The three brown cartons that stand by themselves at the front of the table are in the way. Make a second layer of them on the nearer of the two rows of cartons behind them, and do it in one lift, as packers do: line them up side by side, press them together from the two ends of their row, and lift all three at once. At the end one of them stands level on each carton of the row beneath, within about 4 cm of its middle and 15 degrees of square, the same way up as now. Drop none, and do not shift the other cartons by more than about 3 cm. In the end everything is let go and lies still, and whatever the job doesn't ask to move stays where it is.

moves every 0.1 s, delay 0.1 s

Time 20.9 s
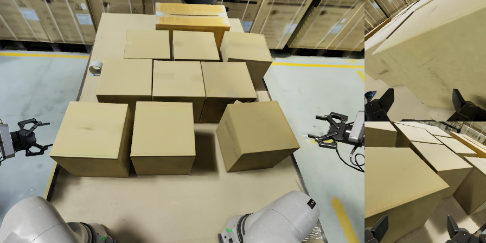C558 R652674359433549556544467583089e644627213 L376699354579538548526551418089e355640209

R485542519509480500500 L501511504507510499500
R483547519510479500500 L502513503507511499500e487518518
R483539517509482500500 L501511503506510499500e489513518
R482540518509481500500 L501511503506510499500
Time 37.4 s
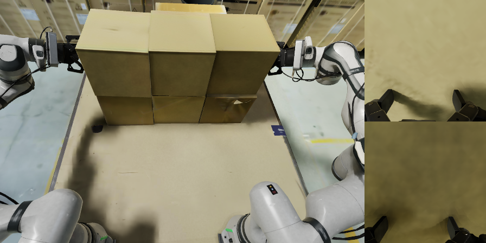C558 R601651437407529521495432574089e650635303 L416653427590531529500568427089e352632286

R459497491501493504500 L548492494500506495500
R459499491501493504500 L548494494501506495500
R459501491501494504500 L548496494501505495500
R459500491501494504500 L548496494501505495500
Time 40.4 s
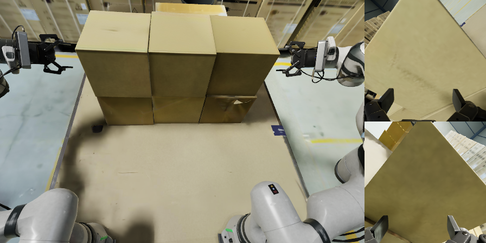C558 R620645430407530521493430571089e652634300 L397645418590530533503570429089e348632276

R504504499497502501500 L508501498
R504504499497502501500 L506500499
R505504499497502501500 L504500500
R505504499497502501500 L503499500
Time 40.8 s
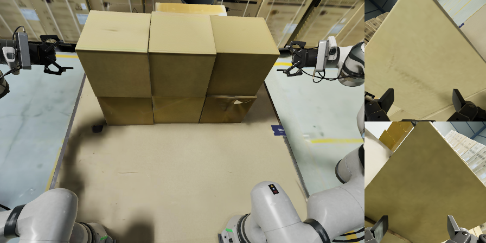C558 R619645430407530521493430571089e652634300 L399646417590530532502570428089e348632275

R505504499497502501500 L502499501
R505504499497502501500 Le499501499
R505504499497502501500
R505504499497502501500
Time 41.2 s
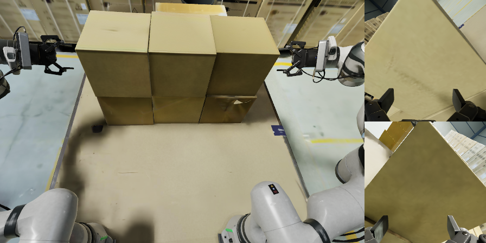C558 R619645430407530521493430571089e652634300 L399646417590530531502569428089e348632275

R505504499497502501500
R505504499
R503504499
R502504500
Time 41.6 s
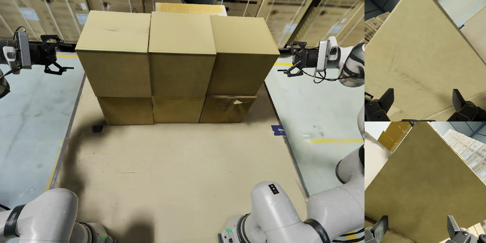C558 R620645430407530521495432573089e652634299 L399646417590529531503569427089e348632275

R500504500
R500503500
R500503500
R500503500
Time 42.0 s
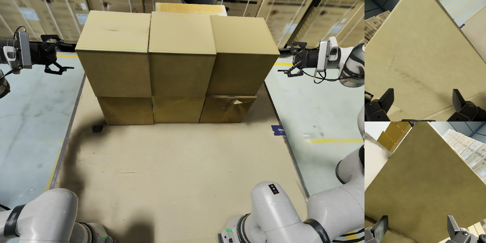C558 R621645430407530521495432573089e652634299 L400646418590530532503568427089e348632275

R500503500
R500503500
R500503500
hold
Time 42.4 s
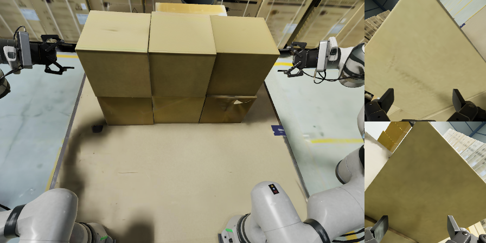C558 R621646430407530521495432573089e652634299 L399646418590530532503569427089e348632275

hold
hold
R500498500
R500498501
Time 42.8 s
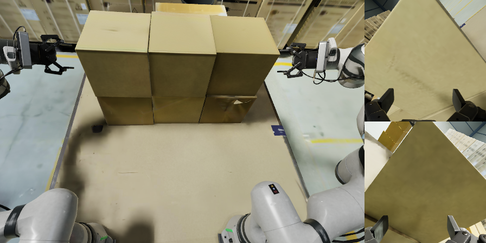C558 R621646430407530521495432573089e652635299 L399646417590530532503569427089e348632275

hold
hold
hold
hold
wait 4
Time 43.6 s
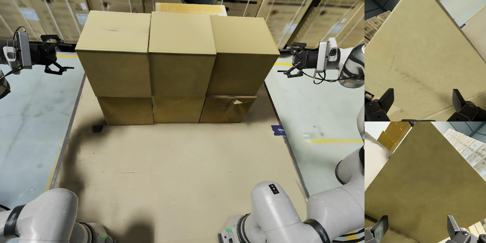C558 R621646430407530522495432573089e652635299 L399646417590529532504569427089e347633275

hold
hold
hold
hold
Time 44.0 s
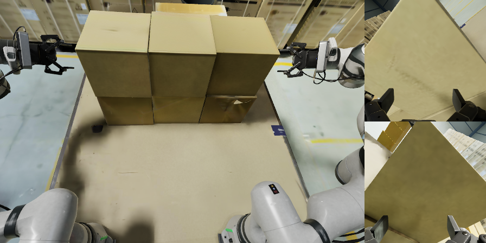C558 R621646430407530522495432573089e652635299 L399646417590529532504569427089e347633275

hold
hold
hold
hold
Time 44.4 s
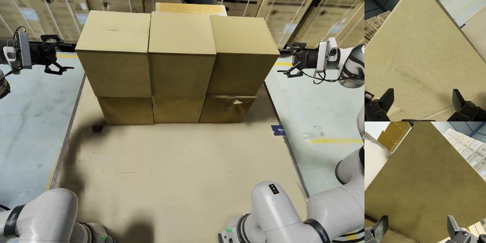C558 R621646430407530522495432573089e652635299 L399646417590529532504569427089e347633275

done
